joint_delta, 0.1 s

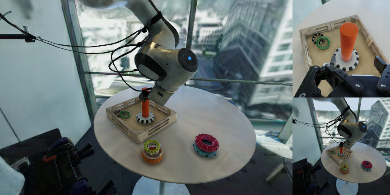R joints -5 25 -8 -118 64 123 50, 602 11 164, 21 68 -70, 95 -31 -1, 84. Camera 207 -444 489, 55 69 -47, 78 -62 0

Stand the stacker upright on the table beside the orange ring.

R522490515475521540495485
